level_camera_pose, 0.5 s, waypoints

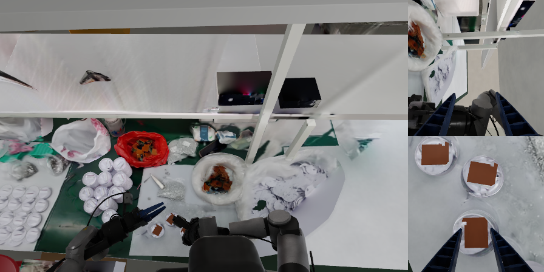R -88 1277 185, -38 91 19, 45 0 89, 42. L -175 1025 236, 87 0 50, 0 -100 0, 57. Camera 1299, -1 88 47, 100 1 0
R478819296462591519545500589042 L456756309587500550500400500057

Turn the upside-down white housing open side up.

R483813298467593515540499592046 L456756309587500550501400500057
